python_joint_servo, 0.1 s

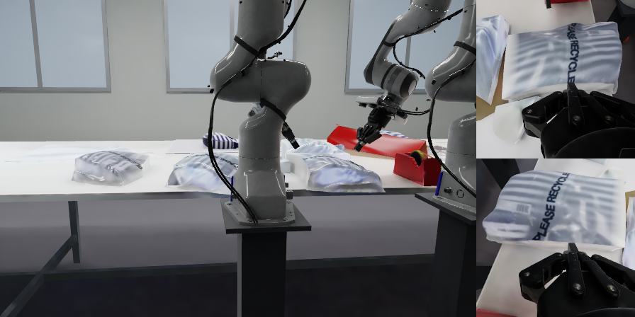R joints -32 2 38 -151 56 134 40, 378 -146 108, -9 60 -79, 99 15 0, 0. L joints -7 -8 -9 -159 -66 140 -47, 347 107 126, -2 -58 -81, -100 7 -3, 0. Camera -928 453 323, 98 -10 -19, -10 -99 0
right.servo_j([-0.559, 0.027, 0.667, -2.635, 0.976, 2.341, 0.694])
right.gripper.move(0.000)
left.servo_j([-0.123, -0.145, -0.157, -2.776, -1.145, 2.450, -0.812])
left.gripper.move(0.000)

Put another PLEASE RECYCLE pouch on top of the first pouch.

right.servo_j([-0.548, -0.098, 0.669, -2.715, 1.001, 2.313, 0.695])
left.servo_j([-0.115, -0.146, -0.151, -2.808, -1.144, 2.453, -0.826])
